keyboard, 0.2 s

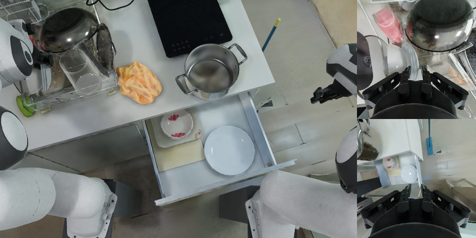R 500 972 370, -25 97 -4, 96 25 13, 30. L -484 948 492, 2 99 17, 98 -6 20, 32. Camera 1126, 0 96 29, 100 0 0

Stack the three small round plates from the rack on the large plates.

-
